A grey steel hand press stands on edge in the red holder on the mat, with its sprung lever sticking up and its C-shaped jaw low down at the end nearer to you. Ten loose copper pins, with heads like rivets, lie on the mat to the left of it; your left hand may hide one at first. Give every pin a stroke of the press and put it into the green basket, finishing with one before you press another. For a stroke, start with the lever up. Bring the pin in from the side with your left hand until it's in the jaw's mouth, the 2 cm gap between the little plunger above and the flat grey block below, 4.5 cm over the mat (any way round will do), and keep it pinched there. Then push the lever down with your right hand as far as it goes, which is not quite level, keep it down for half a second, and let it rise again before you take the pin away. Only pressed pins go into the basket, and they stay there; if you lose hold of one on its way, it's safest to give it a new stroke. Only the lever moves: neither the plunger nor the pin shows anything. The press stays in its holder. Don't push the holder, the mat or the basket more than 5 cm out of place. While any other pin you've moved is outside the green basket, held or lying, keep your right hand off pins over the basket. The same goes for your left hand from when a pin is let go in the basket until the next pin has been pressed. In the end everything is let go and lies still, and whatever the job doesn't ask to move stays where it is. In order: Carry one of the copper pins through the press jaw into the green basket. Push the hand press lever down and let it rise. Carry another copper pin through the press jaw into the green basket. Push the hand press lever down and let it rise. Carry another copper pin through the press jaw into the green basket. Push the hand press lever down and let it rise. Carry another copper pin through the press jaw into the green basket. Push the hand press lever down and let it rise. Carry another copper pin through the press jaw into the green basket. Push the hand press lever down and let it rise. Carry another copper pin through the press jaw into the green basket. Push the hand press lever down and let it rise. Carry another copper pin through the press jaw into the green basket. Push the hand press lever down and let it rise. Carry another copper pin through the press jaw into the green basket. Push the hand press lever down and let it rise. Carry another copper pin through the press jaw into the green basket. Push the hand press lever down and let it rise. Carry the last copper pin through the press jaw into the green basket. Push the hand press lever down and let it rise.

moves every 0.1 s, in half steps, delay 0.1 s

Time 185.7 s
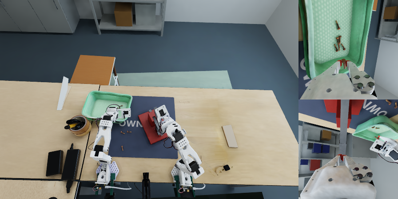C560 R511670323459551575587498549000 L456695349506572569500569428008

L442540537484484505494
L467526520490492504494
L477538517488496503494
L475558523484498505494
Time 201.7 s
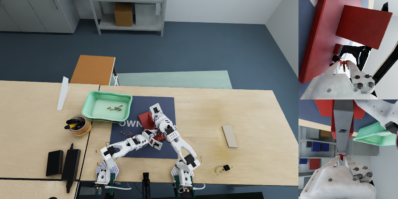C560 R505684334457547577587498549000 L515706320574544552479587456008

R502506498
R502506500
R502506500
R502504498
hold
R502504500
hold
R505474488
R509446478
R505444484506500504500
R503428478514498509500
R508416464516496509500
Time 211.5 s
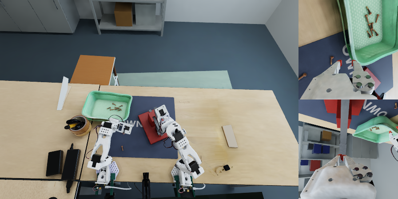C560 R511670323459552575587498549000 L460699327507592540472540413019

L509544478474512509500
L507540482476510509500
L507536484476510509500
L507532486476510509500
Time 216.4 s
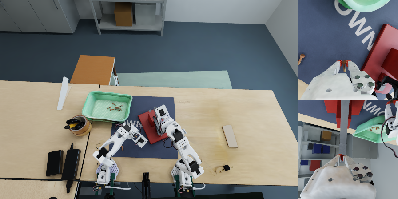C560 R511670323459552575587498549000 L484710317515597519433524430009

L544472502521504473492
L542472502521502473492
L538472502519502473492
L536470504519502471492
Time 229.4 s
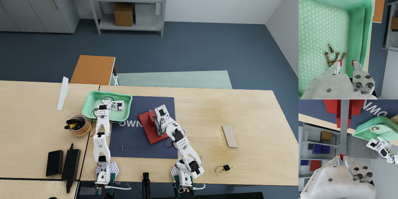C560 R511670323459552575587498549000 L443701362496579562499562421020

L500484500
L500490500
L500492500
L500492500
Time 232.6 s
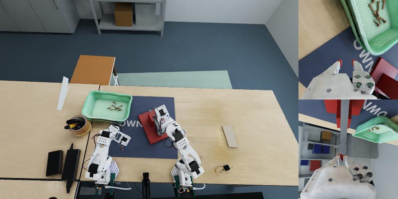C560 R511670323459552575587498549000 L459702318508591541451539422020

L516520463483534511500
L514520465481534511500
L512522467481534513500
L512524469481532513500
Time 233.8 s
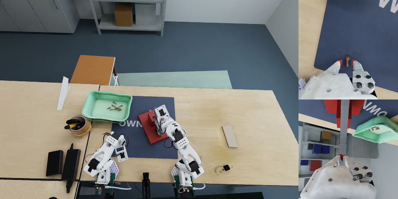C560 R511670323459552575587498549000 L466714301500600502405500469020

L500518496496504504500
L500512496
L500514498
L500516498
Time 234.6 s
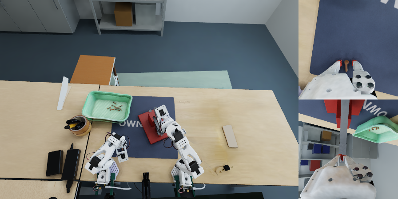C560 R511670323459552575587498549000 L466718302500600501404500472020

L498506496
L498506496
L498506496
L498504496
L498504496
L498504496
L500504498
L500504498
L498502498
L498502496
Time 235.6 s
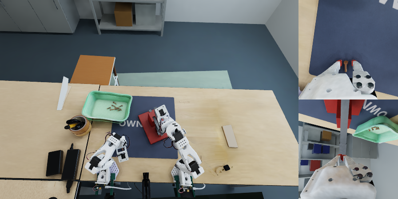C560 R511670323459552575587498549000 L467719302500600502404500472020

L498504496
L498502498
L498502496
L498504496
L498502498498500502481
L498502498498500502481
L496502494496500502489
L496502496498500502493
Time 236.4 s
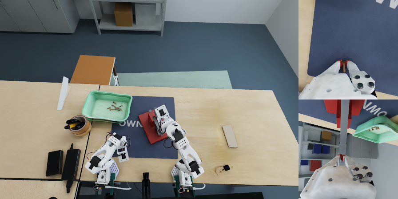C560 R511670323459552575587498549000 L468719302501600502404501474008

L496502496498500502493
L498502496498500502493
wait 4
L502484500502496498493
L504468500504492496493
L533452518519496487493
L564440537531502477493
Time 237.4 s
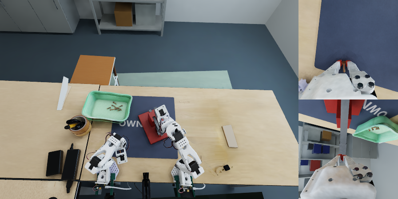C560 R511670323459552575587498549000 L466718298495600494404494472008

L578446544531504473493
L580458542527504473493
L570464537525504475493
L566468535523496471493
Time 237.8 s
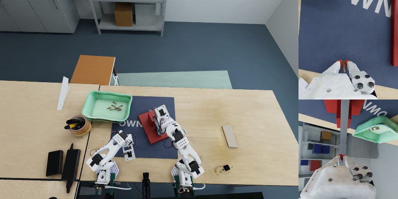C560 R511670323459552575587498549000 L477712303504600506403506475008

L567470533524492467493
L563470531524488467493
L559468529522486465493
L553470527520486465493
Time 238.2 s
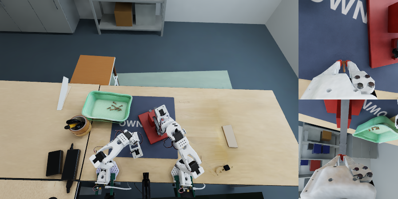C560 R511670323459552575587498549000 L488710308518597517407522470008

L549472524518486465493
L545472522518484465493
L545470522516484463493
L541470520516484463493
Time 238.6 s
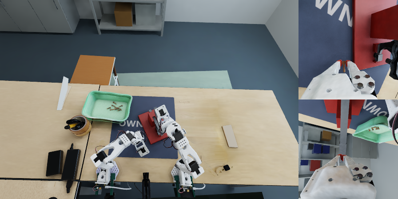C560 R511670323459552575587498549000 L495709311532591527416540463008

L539470520514484463493
L537470518512484463493
L535470518512484461493
L533472518512486461493
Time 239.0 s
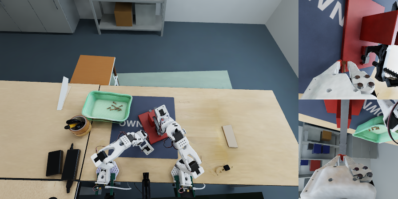C560 R511670323459552575587498549000 L500708313543584534428554456008

L533474518510486460493
L533474516508486460493
L533474516508486460493
L533474518508486460493
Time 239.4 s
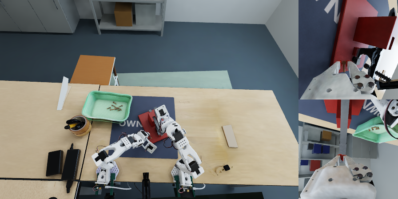C560 R511670323459552575587498549000 L504708316555572542448569450008

L533474516508488458493
L533472516512494463493
L533472516516498467493
L525470511513500475493
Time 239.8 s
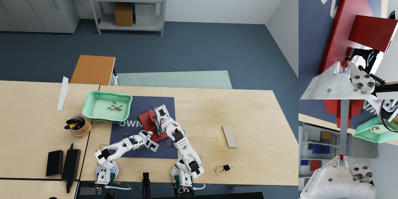C560 R511670323459552575587498549000 L509709318565559548466579449008

L522470509511500478493
L527466513511500477493
L527468513511500478493
L523462511511500480493
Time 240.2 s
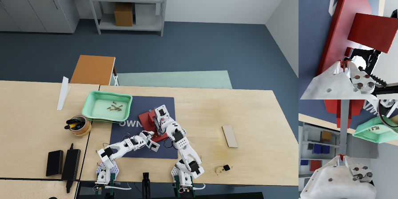C560 R511670323459552575587498549000 L510710319568555549470582451008

L525460511511500478493
L529464513513500479493
L527464513513500479493
L522464511511500482493
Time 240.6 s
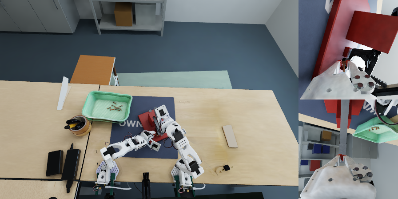C560 R511670323459552575587498549000 L512710320570551550473584453008

L518462509509500484493
L516462509509500484493
L516462507509500484493
L516462507509500484493
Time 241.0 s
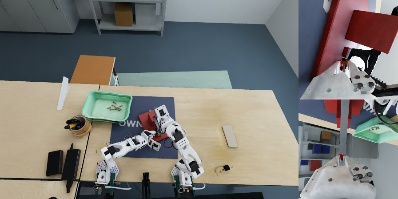C560 R511670323459552575587498549000 L513710320571550551474585453008

L512470507507500488493
L508480504504500492493
L504488502502500494493
L502490502
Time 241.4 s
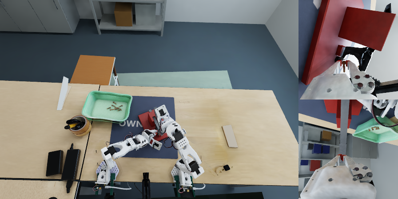C560 R511670323459552575587498549000 L515707321573545552478587455008

L502494500
hold
hold
hold
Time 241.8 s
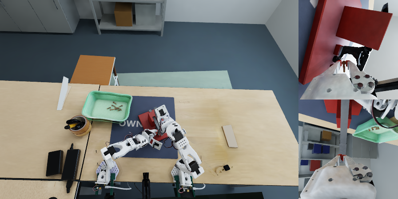C560 R511670323459552575587498549000 L515706321573544552479587456008

hold
R495514512
R491528522498502500500
R488546533
R486554537494502498500
R488552531494502496500
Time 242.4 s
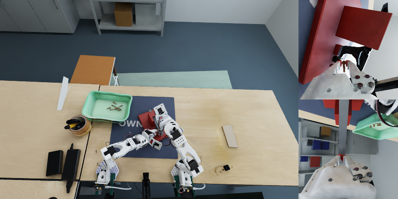C560 R508672327457546578587498549000 L515706321573544552479587456008

R493556522490502494500
R497554514490502494500
R500550510490502494500
R502548508490502494500
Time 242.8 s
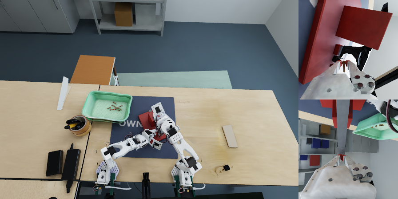C560 R506677332456544579587498549000 L515706321573544552479587456008

R502546506488502493500
R502544506488502493500
R502542506488502493500
R504542504488502493500
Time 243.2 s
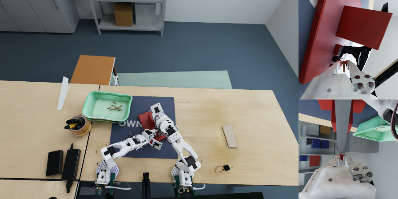C560 R505680333456544578587498549000 L515706321573544552479587456008

R504542504490502494500
R504536502490502494500
R504532500488502493500
R506528500488502493500
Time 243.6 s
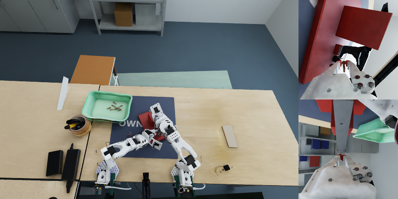C560 R505682334456544578587498549000 L515706321573544552479587456008

R506528498490502494500
R504528498490502494500
R506526500490502494500
R504520500492500496500
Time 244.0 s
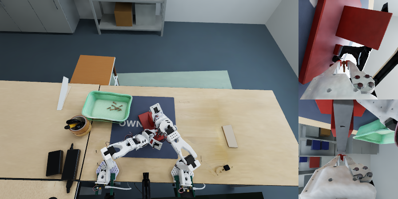C560 R505683334457546578587498549000 L515706321573544552479587456008

R504514498494500496500
R502510498
R502508500
R502508498
R502506498
R502506500
R502504500
hold
R500504500
hold
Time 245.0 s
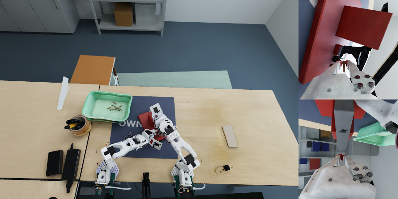C560 R505684334458547577587498549000 L515706321573544552479587456008

R505474488
R509448478
R505444484506500504500
R505428478514498511500
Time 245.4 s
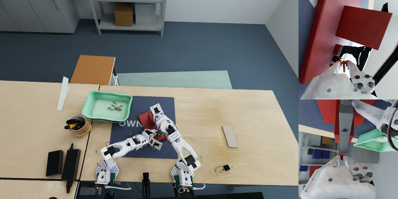C560 R507684331461556573587497548000 L515706321573544552479587456008

R510414464516496511500
R505420470518496511500
R501430476518496511500
R503436474516496511500
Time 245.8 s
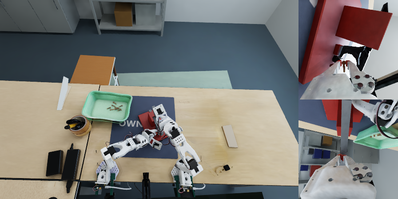C560 R510676326462557572587497548000 L515706321573544552479587456008

R509448474518498511520
R513466477516500511520
R513470477516500509516 L478496499502496502493
R513470477518498511500 L456494496502494502493
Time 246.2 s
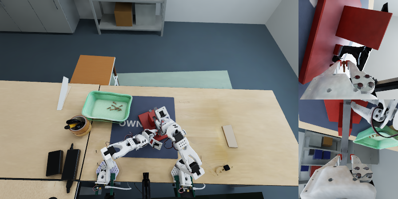C560 R513675321462558572588497548018 L515705320574543552480588456008

R511468480518500511500 L436494501500488510493
R509468484518500511500 L427492511497484514493
R507468486518498511500 L436492509497484514493
R507468486518498511500 L441490517497482514493
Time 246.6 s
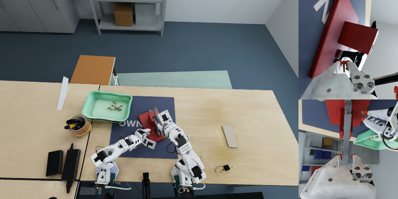C560 R515675317462558572588497548020 L504702321567546558481586453008

R507468486518500511500 L441482529499478512493
R507470486516500509500 L440478533500476510493
R507470486516500509500 L440482535500476510493
R507470486518500511500 L440482537500474510493
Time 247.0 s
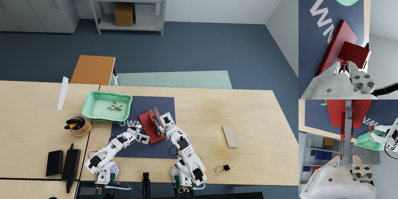C560 R517675315463558572588497547020 L493700325555553564481583448008

R507468488518498511500 L446484533498478508493
R507468486518500511500 L446488533498476510493
R507470484518500511500 L438492537496474510493
R507470486518498511500 L444496533496476510493
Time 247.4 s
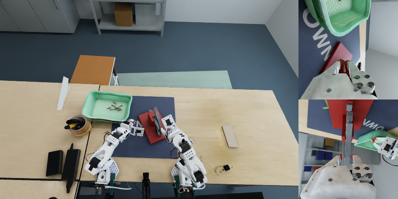C560 R519676312464558573588497547020 L480696333538556573487582444008

R502470494518498509500 L446498531494478510493
R498470498518498511500 L438504535492476510493
R498470498518498511500 L442502535494476508493
R498468498518498511500 L442506533492478508493
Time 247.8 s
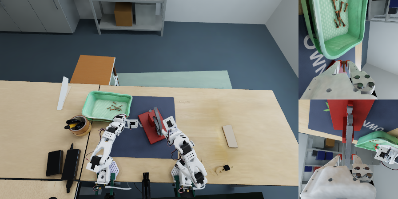C560 R520676311464559573589497546020 L468694340522559577494580440008

R496466500518498511500 L436506535492478510493
R496466500518498511500 L434506535490476508493
R498476500514498507500 L436510535490478508493
R498484498508498504500 L436514537488480507493
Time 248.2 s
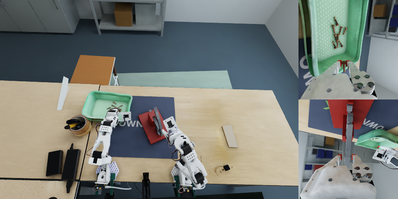C560 R520675311463556574589497546020 L456694347507563577501577436008

R498490500 L434516537488480505493
R498494500 L459512522492488504493
L463522522492492504493
L450534532490488506493
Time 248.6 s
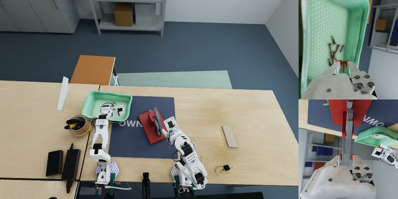C560 R520674311462554575589497546020 L445695353497567574507574433008

L440542535488486505493
L452550532488492505493
L463560528486494503493
L473552519488496503493
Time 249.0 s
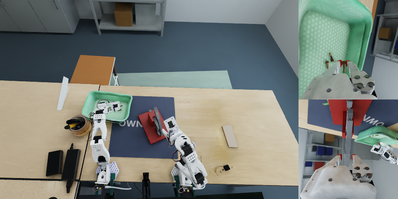C560 R520674311462553576589497546020 L436703361489571569510570430008

L484542509488502503493
L490542508486504505493
L490534504488502503493
L492516498494500502493
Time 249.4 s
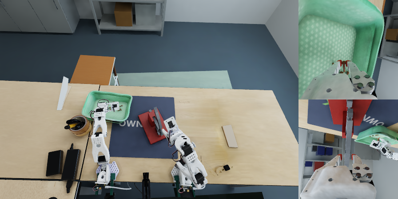C560 R520673311462553576589497546020 L434710363489575565508566425008

L494506498496500502514
L496508496496500502513
L496508498496500502511
L496510496
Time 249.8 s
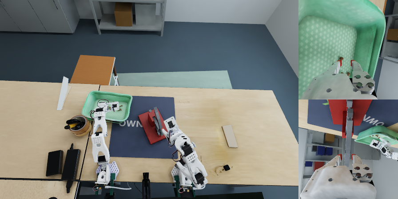C560 R520673311462553576589497546020 L433711364489576564508565424019

L496508498
L498506498
L498504498
L500478494
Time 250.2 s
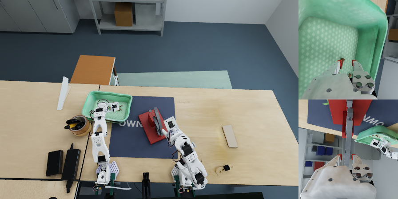C560 R520673311462553576589497546020 L433712363488577563508564423020

L502460492502500500500
L500452496508500500500
L500456494506500500500
L502466492
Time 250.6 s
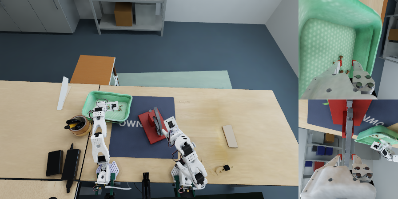C560 R520673311462553576589497546020 L433707362488577562508563423020

L500468496
L500470496
L500472498
L502474498
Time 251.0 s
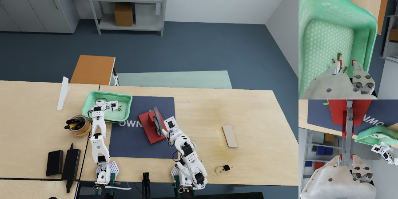C560 R520673311462553576589497546020 L433703360488578561508562422020

L500478496
L500476496
L502480498
L500486500
